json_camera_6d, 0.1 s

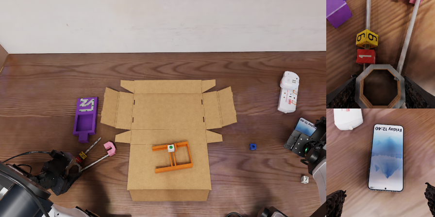R 485 119 761, 34 -8 94, 86 43 -28, 92. L -321 222 803, 44 -6 90, 76 55 -33, 52. Camera 818, -1 -50 -87
{"right": {"position": [0.485, 0.119, 0.761], "rotation": [0.377, -0.900, -0.216, 0.860, 0.427, -0.279], "gripper": 0.092}, "left": {"position": [-0.321, 0.222, 0.803], "rotation": [0.476, -0.832, -0.286, 0.764, 0.552, -0.334], "gripper": 0.052}}

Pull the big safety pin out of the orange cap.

{"right": {"position": [0.488, 0.128, 0.762], "rotation": [0.455, -0.859, -0.235, 0.810, 0.509, -0.292], "gripper": 0.093}, "left": {"position": [-0.316, 0.227, 0.805], "rotation": [0.476, -0.835, -0.277, 0.762, 0.548, -0.346], "gripper": 0.011}}
